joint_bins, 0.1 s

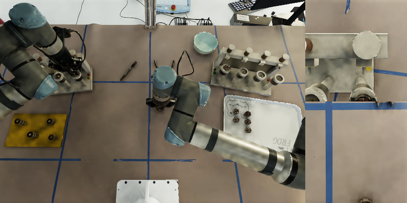R joints 29 -45 78 -83 110 69, 452 -60 21, 0 0 -100, -1 -100 0, 25. L joints -53 -119 -92 -91 -125 -55, 578 332 144, 0 0 -100, 12 -99 0, 25. Camera 186 -21 802, 35 0 -93, 0 -100 0

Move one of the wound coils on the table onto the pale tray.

129 128 132 124 129 127 0 128 128 128 128 128 128 0
